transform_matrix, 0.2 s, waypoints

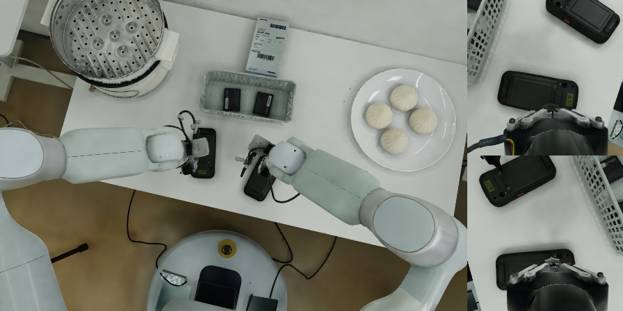R 464 -54 36, 6 17 -98, 94 -35 0, 0. L 427 139 36, 6 -17 -98, -93 -36 0, 0. Camera 317 -4 1233, 12 3 -99, 22 -98 -1
right matrix: 0.341 0.938 0.065 0.464 0.922 -0.347 0.172 -0.054 0.184 0.001 -0.983 0.036; gripper: 0.000
left matrix: 0.354 -0.933 0.063 0.427 -0.917 -0.360 -0.171 0.139 0.182 0.003 -0.983 0.036; gripper: 0.000

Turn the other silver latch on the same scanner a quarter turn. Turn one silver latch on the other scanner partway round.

right matrix: 0.342 0.938 0.064 0.464 0.922 -0.348 0.172 -0.054 0.184 0.000 -0.983 0.039
left matrix: 0.353 -0.934 0.061 0.427 -0.918 -0.358 -0.170 0.139 0.181 0.004 -0.983 0.039
